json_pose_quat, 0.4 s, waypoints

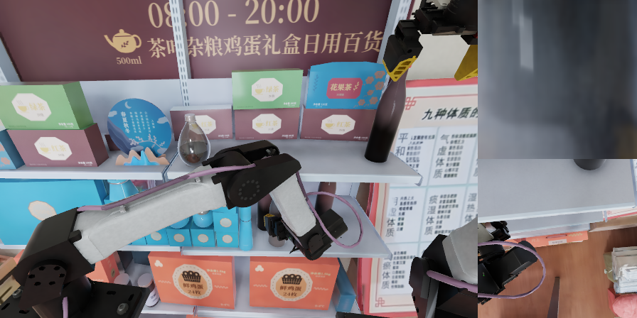R 279 -299 258, 46 -1 -89, -1 -100 0, 94. L 397 -79 -182, 87 43 -23, 44 -90 0, 60. Camera -152 -37 311, 87 13 -47, 13 -99 -3
{"right": {"position": [0.279, -0.299, 0.258], "rotation": [0.002, 0.972, -0.004, 0.236], "gripper": 0.094}, "left": {"position": [0.397, -0.079, -0.182], "rotation": [0.141, -0.764, -0.178, -0.603], "gripper": 0.060}}

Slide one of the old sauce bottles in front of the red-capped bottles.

{"right": {"position": [0.278, -0.299, 0.259]}, "left": {"position": [0.396, -0.072, -0.170], "rotation": [0.155, -0.759, -0.179, -0.607], "gripper": 0.019}}
